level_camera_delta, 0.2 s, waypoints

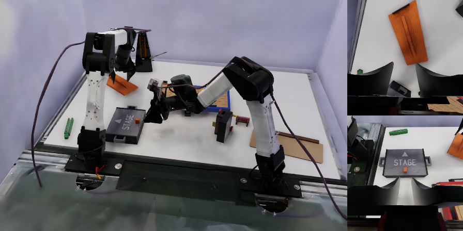R -100 786 955, -93 33 15, 16 0 99, 34. L -244 788 1229, -32 88 34, 88 14 46, 66. Camera 863, 0 63 77, 100 0 0

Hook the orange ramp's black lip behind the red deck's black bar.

R500500500500500500501 L504504524513487497499
